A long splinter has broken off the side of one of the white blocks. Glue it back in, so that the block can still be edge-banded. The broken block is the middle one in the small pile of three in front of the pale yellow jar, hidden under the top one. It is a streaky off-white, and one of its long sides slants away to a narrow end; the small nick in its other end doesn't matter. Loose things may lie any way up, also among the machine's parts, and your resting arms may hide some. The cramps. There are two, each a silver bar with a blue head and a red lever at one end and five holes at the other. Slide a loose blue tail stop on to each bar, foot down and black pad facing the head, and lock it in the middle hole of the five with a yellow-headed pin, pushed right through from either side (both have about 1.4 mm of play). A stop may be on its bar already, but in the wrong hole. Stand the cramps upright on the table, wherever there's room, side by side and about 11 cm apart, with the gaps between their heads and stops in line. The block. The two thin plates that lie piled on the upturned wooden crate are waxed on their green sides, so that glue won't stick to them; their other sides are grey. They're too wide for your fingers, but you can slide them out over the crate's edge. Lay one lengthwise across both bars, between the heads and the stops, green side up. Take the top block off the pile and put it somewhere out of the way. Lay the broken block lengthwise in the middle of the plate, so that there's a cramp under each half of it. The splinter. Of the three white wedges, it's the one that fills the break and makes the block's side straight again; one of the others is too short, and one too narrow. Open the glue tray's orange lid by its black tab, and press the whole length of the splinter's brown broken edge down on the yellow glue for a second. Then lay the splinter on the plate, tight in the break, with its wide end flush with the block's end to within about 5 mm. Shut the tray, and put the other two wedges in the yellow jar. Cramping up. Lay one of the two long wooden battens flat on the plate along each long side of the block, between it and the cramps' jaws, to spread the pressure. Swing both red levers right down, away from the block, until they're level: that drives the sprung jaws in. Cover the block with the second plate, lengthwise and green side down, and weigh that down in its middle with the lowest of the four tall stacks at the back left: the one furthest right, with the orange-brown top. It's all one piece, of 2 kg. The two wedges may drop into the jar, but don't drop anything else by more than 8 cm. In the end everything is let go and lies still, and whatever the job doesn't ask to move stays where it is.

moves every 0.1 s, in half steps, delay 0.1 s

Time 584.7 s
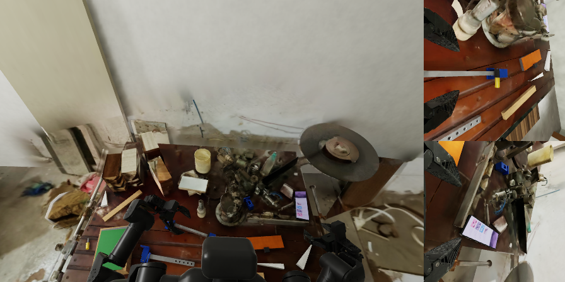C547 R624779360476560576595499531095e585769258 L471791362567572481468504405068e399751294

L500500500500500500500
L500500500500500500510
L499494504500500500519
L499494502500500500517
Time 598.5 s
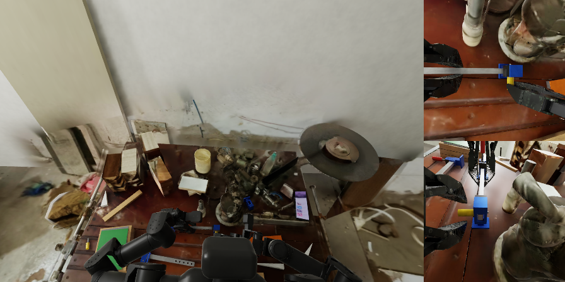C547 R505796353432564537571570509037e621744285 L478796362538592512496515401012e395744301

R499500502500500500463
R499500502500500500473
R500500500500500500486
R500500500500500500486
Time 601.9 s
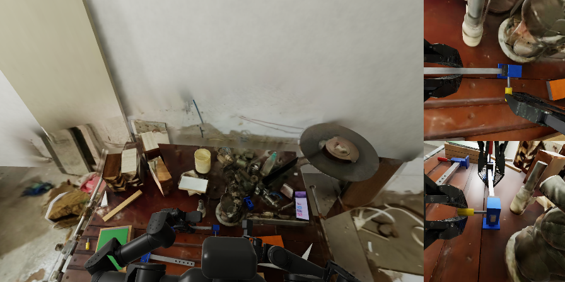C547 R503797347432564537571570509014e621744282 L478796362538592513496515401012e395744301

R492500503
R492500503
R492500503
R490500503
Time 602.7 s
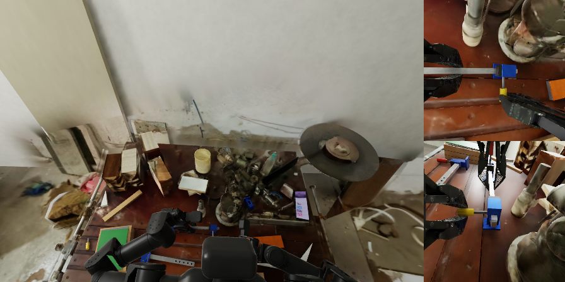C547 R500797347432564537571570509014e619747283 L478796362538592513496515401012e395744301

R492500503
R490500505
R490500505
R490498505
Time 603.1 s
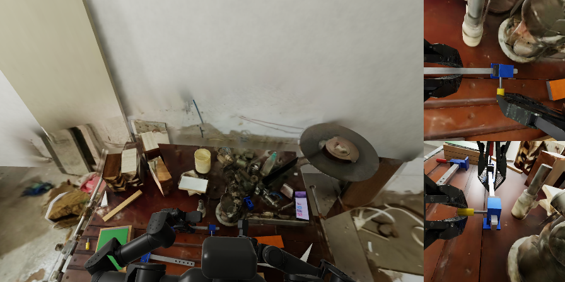C547 R498797347432564537571570509014e618748283 L478796362538592513496515401012e395744301

R492500503
R492500503
R492500503
R490500503
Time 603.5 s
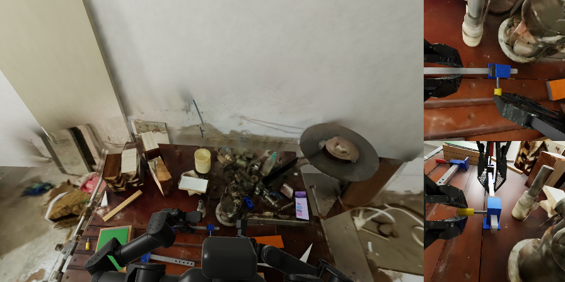C547 R496797347432564537571570509014e616749284 L478796362538592513496515401012e395744301

R490500503
R490500503
R492498503
R497498503
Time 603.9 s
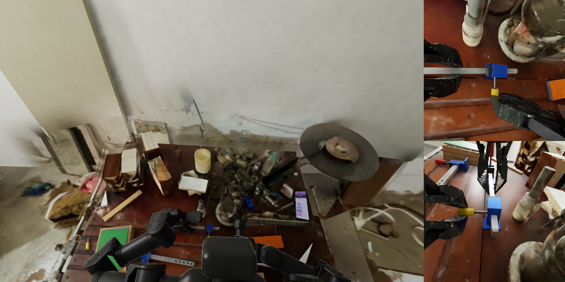C547 R494797347432564537571570509014e615750284 L478796362538592513496515401012e395744301

hold
hold
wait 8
R500500504
R501500509
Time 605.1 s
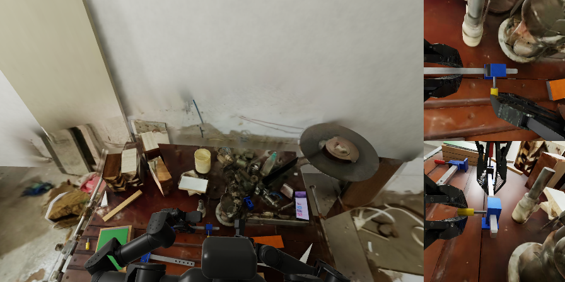C547 R494797347432564537571570509014e615751285 L478796362538592513496515401012e395744301

R501500509
R501498509
R501498509
R500496511
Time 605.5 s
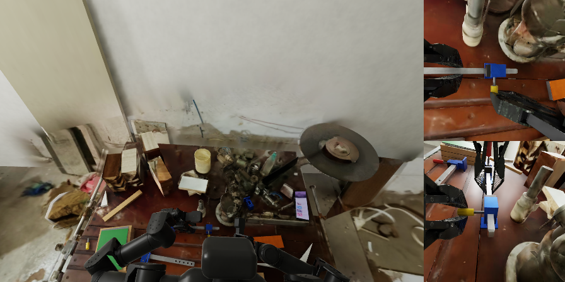C547 R494797349433564537571570509014e614751286 L478796362538592513496515401012e395744301

R501496513
R501496513
R500498511
R499498508
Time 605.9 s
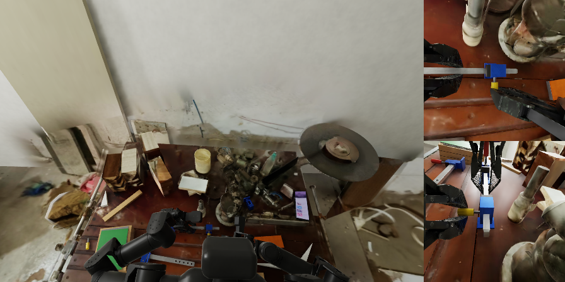C547 R495797351433564537571570509014e614751287 L478796362538592512496515401012e395744301

R500498511
R500498511
R500498511
R500498511
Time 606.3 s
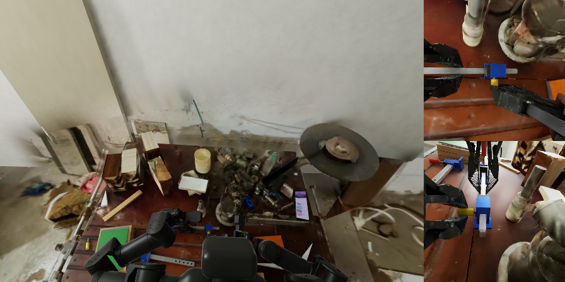C547 R495797353433564537571570509014e614751288 L478796362537592512496515401012e395744301

R500498511
R500498511
R500498506
R500498504
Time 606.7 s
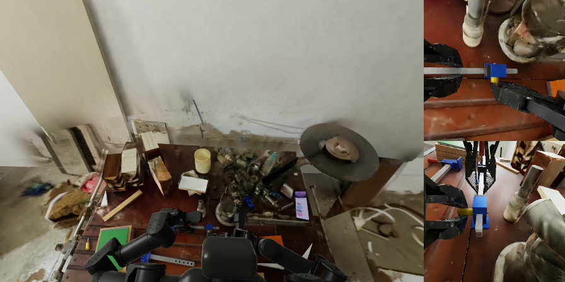C547 R495796354433564537571570509014e613751289 L478796362537592513496515401012e395744301

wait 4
R501498503500500500514
R501498503500500500514
R501498503500500500512
R499502497500500500505 L496500505
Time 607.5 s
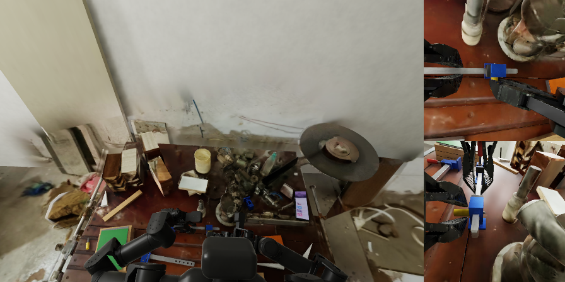C547 R495796355433564537571570509024e613750289 L478796362538592512496514401012e395744301

L497500503
R500502496
R500502496
R500502496
R510490491
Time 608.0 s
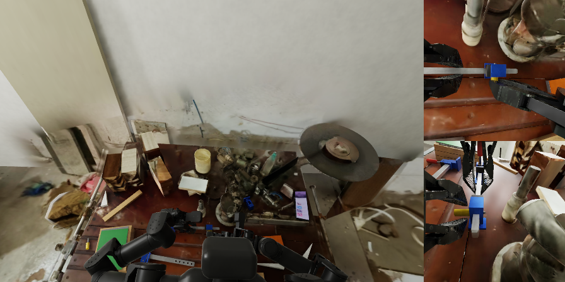C547 R495796355433564537571570509026e614750289 L478796362538592512496515401012e395744301

R520480486
R528464487
R532456489
R521470495
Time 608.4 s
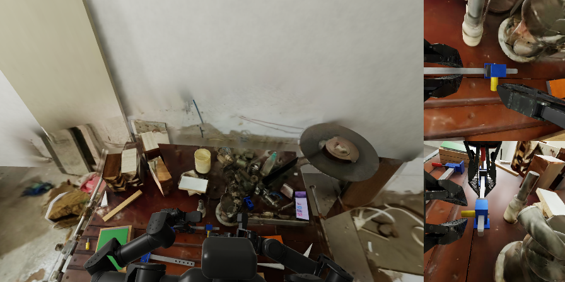C547 R498791352432564536571570509026e617747288 L478796362538592512496515401012e395744301

R510490502
hold
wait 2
R510490502
R517482500
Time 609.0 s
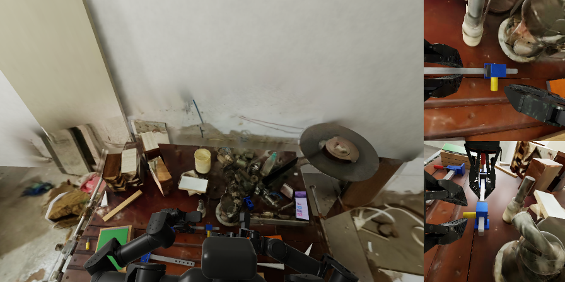C547 R500788351432564537571570509026e620745287 L478796362538592512496515401012e395744301

R523480500
R523480500
R523478500
R523476500
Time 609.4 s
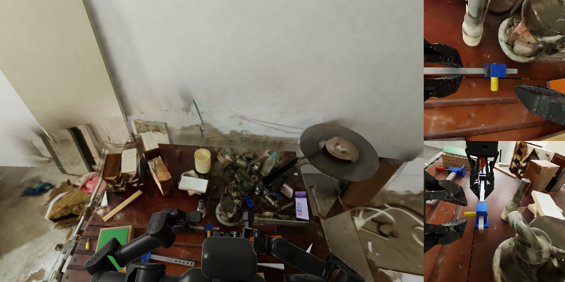C547 R504785351433564537571570509026e623741286 L478796362538592512496515401012e395744301

R523476502
R514486503
R515486501
R518480498
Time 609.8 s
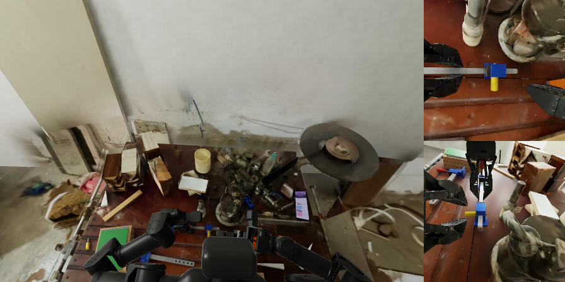C547 R508781351433564537571570509026e626737285 L478796362538592512496515401012e395744301

R523478500
R523478502
R521478501
R519478501
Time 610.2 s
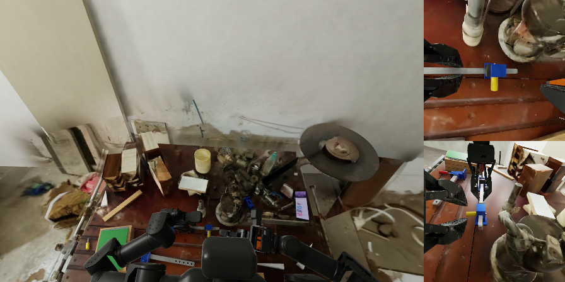C547 R512777350433564537571570509026e629732283 L478796362538592512496515401012e395744301

R519480501
R516484502
R510490502 L495500502496512500490
R502496501 L488498504493526502490
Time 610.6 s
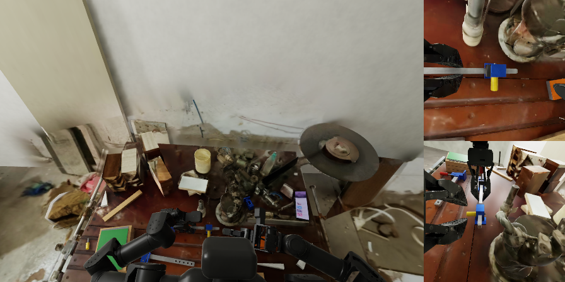C547 R515774350433564537571570509026e632728282 L478796362538592511494514401012e395743301

L485498511497516503490
L485496511497514501490
L489498502493520502490
L484498509495518502490
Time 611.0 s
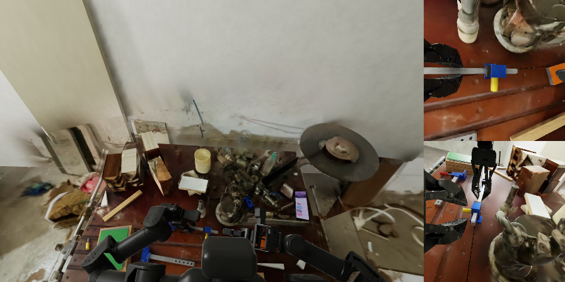C547 R515774350433564537571570509026e632727282 L476795362538592501479510403012e393741302

L488498510497516501490
L488500504495516502490
L488500504495516502490
L492500503496514500490
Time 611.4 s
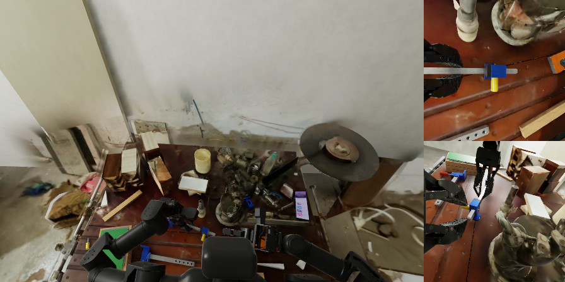C547 R515774350433564537571570509026e632727282 L473795363537593494467507406012e393739304

L492500503496512500490
L490500503495514502490
L492500503496516500490
L494498504496516500490e499484519
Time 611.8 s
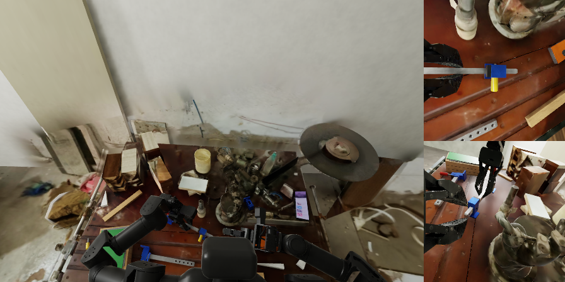C547 R515774350433564537571570509026e632727282 L471795363535593488458504409012e393737306

L495500502497508501490e496482516
L492498503499508502490
L491500501496514500490
L490500503496516500490
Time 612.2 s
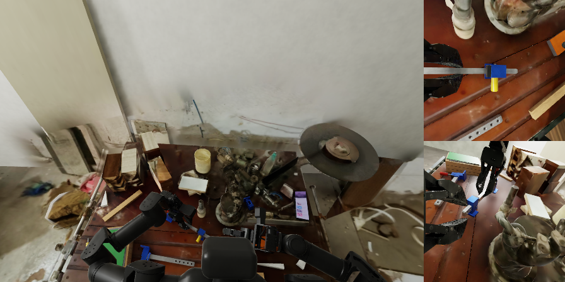C547 R515774350433564537571570509026e632727282 L470795363533593483450502413012e393735309

L494498504496514500490
L497498501497508501490e498484516
Le496484511
hold
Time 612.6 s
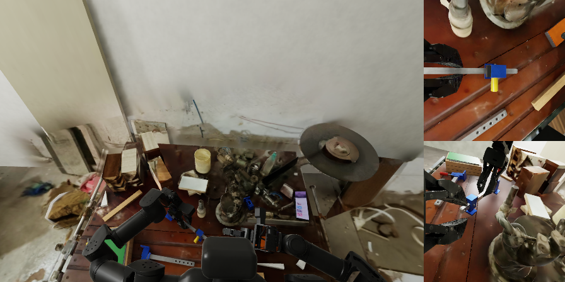C547 R515774350433564537571570509026e632727282 L469795364531593479444500417012e394734311

hold
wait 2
L500520500
L500540500
L501538496
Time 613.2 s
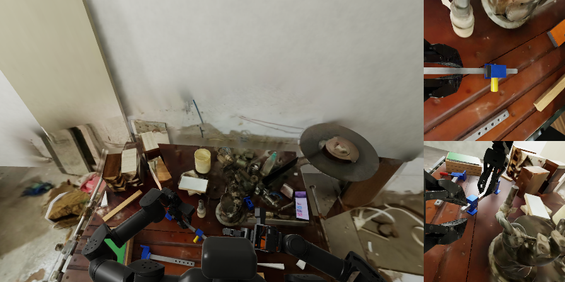C547 R515774350433564537571570509026e632727282 L469797365531593480444501417012e394733312

L502524494
L501510498498502499514
L501508498498500499514e497494503
L501508496500500500512e497492501
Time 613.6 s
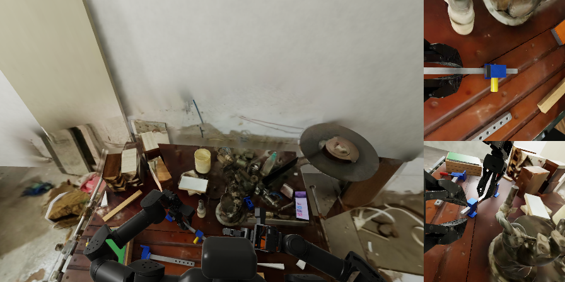C547 R515774350433564537571570509026e632727282 L469800364531593479443500418016e394735311

L497504497499500502506
L499504497
L499504497
hold
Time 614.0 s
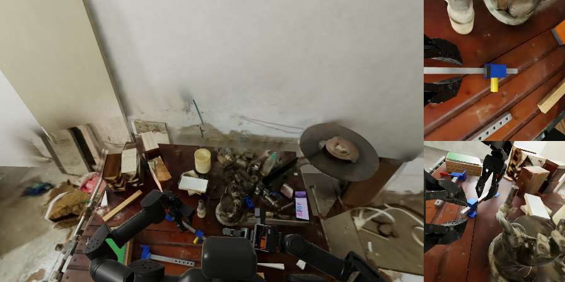C547 R515774350433564537571570509026e632727282 L469801364531593479443500418025e394734312

hold
L495474502
L490444505
L491408512
L494390511
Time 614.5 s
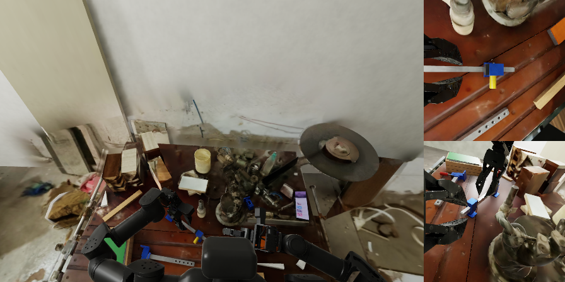C547 R515774350433564537571570509026e632727282 L468794364531592477443499418025e393732312

L498426510
L499472508e492478503
Le493486502
hold
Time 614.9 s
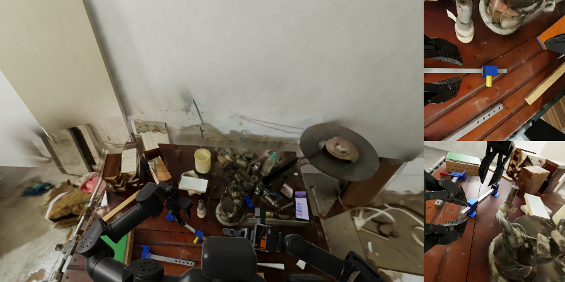C547 R515774350433564537571570509026e632727282 L468783365531593479443500418025e392727314

hold
hold
L480508480500494494516
L462514458500486487516
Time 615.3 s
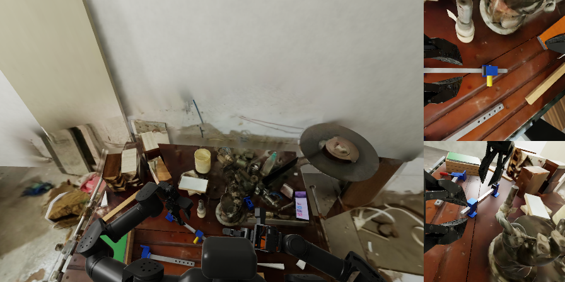C547 R515774350433564537571570509026e632727282 L467783364532592479444501417026e390725312

L449520449498484489513
L448522444498486489505
L448524444498484489500
L447524443497484490500
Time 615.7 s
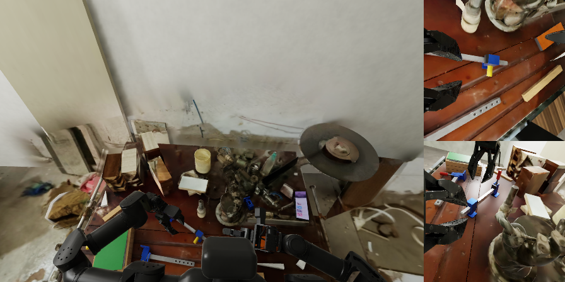C547 R515774350433564537571570509026e632727282 L459785356544588484454507412040e380712299

L449524442495486490500
L446526439495486490500
L447526443495484490500
L445526443495484490500
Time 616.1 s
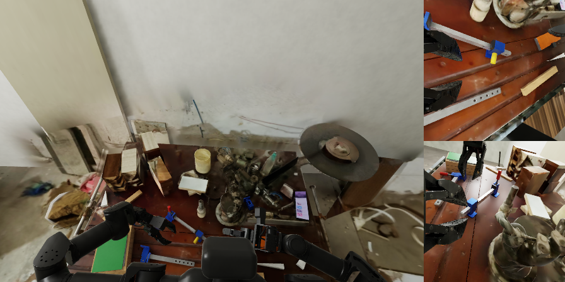C547 R515774350433564537571570509026e632727282 L451789346554584489464511407040e377693289

L447526443495484490500
L450524447495484490500
L467516464496490494500
L473514470497492497500
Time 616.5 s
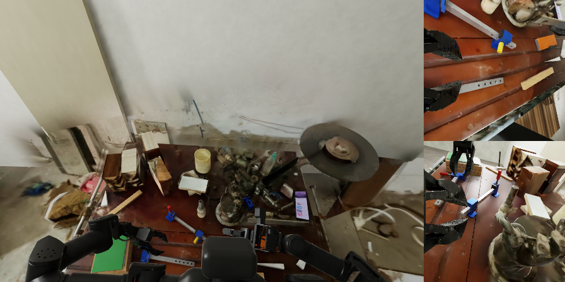C547 R515774350433564537571570509026e632727282 L442793336561579493474512404040e378683285

L477510476500492494500
L472512472498492495500
L476510478497492497500
L483508483499494497500
